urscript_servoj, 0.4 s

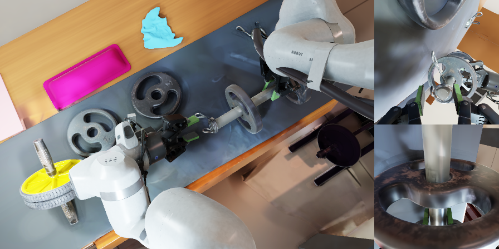R joints 3 29 -2 -110 15 123 82, 557 -261 72, -25 19 -95, -97 -1 25, 28. L joints 133 -54 -138 -106 -110 90 23, 585 -23 67, 0 -92 -38, 51 -33 80, 49. Camera 390 119 1005, 22 -14 -97, -53 -85 0
servoj([0.0452, 0.5087, -0.0420, -1.9195, 0.2682, 2.1517, 1.4285]) # right
rq_move(174) # right
servoj([2.3174, -0.9504, -2.4048, -1.8510, -1.9210, 1.5679, 0.4011]) # left
rq_move(113) # left

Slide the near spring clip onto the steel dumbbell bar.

servoj([0.0484, 0.5117, -0.0448, -1.9200, 0.2595, 2.1660, 1.4266]) # right
rq_move(255) # right
servoj([2.1688, -0.7711, -2.4156, -2.1460, -2.1859, 1.7867, 0.4447]) # left
rq_move(68) # left
